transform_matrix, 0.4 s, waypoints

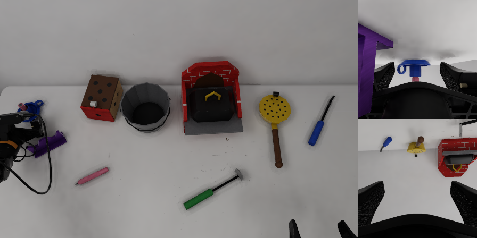R 181 -297 166, 95 -1 -32, 2 100 3, 100. L 503 488 22, 84 14 -52, -16 99 0, 88. Camera 143 -3 776, 44 0 -90, 0 -100 0
right matrix: -0.315 0.017 0.949 0.181 0.033 0.999 -0.007 -0.297 -0.949 0.029 -0.315 0.166; gripper: 0.100
left matrix: -0.514 -0.164 0.842 0.503 -0.087 0.987 0.138 0.488 -0.853 -0.002 -0.521 0.022; gripper: 0.088

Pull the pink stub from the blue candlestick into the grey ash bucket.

left matrix: -0.500 -0.154 0.852 0.524 -0.075 0.988 0.134 0.490 -0.863 0.003 -0.506 0.021
